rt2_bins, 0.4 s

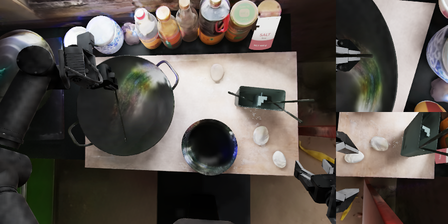R 162 -311 143, 46 4 -88, 9 -100 0, 68. L 413 322 99, -12 -12 -98, 24 -97 9, 6. Camera 280 12 871, 5 14 -99, 1 -99 -14

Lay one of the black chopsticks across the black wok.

0 128 128 128 128 128 128 92 129 128 119 128 128 128 255
